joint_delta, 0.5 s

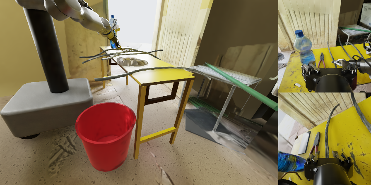R joints -38 76 -25 78 82 -12 26, 551 120 34, 61 51 -60, 7 -79 -61, 43. L joints 82 -41 -17 -138 -59 33 -39, 422 200 233, 81 -13 -57, -16 -99 0, 88. Camera 176 -1029 199, 42 78 -47, 90 -43 7

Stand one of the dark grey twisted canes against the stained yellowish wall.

R516507483473510511490499
